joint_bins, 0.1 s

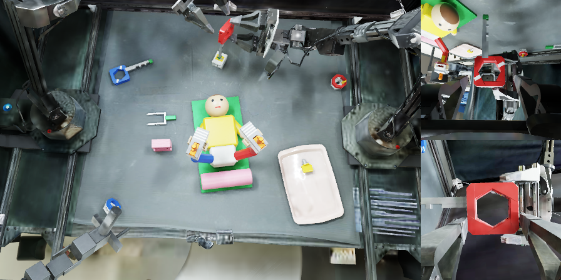R joints -43 15 38 -45 -66 -60, 224 -18 192, 4 100 5, 8 -5 100, 54. L joints 49 21 -7 -63 77 93, 237 21 214, -50 -71 -49, 85 -52 -10, 70. Camera -292 25 909, 28 0 -96, 5 -100 1

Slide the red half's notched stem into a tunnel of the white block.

128 128 128 128 128 128 47 127 128 129 128 127 128 255
